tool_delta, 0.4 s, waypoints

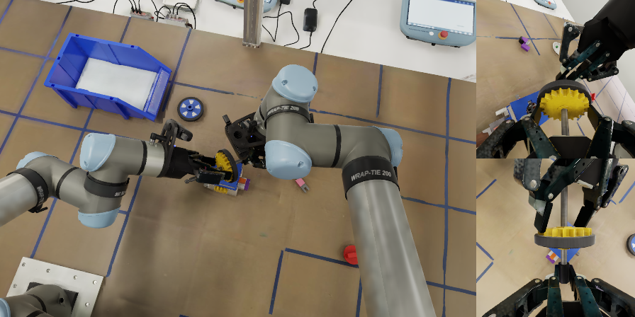R 23 769 250, -26 96 -14, -45 0 89, 19. L -40 756 216, 79 61 6, 51 -60 -61, 78. Camera 972, 0 95 31, 100 0 0

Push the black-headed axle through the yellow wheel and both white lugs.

R500500500500500500482 L504500507500500500475
